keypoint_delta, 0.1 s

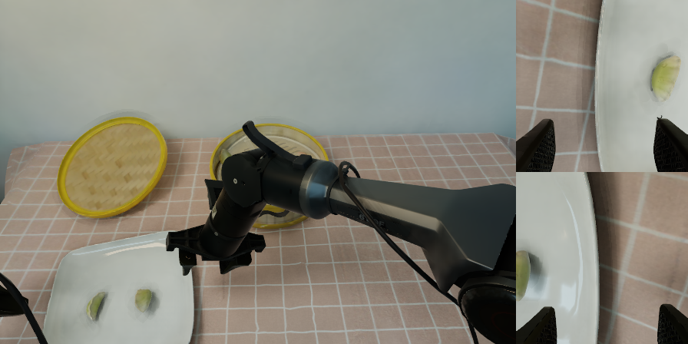R -99 470 247, -40 91 -4, 89 40 20, 54. L -381 464 171, 38 89 24, 88 -43 21, 54. Camera 547, -2 72 69, 100 3 0

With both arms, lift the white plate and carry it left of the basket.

R499500498494497499502502501 L500500500503498502495501500
